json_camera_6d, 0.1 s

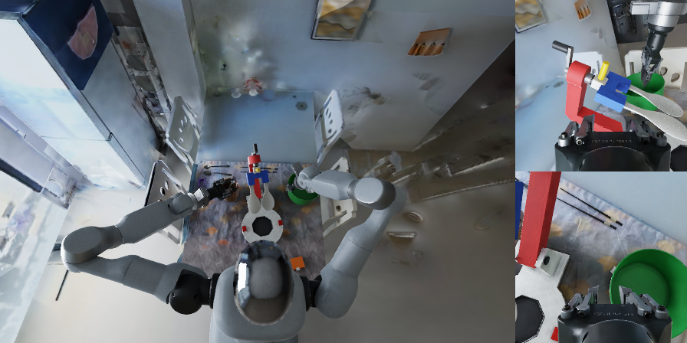R 176 79 1395, -14 17 98, 87 -44 20, 33. L -104 57 1253, 68 -27 68, 50 85 -16, 41. Camera 1425, 2 -50 -87
{"right": {"position": [0.176, 0.079, 1.395], "rotation": [-0.465, -0.881, 0.085, 0.874, -0.442, 0.203], "gripper": 0.033}, "left": {"position": [-0.104, 0.057, 1.253], "rotation": [0.532, -0.444, -0.721, 0.497, 0.853, -0.158], "gripper": 0.041}}

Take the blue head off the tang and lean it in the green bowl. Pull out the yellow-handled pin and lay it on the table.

{"right": {"position": [0.160, 0.080, 1.359], "rotation": [-0.439, -0.898, -0.004, 0.873, -0.427, 0.235], "gripper": 0.037}, "left": {"position": [-0.092, 0.047, 1.254], "rotation": [0.544, -0.382, -0.747, 0.457, 0.882, -0.118], "gripper": 0.042}}
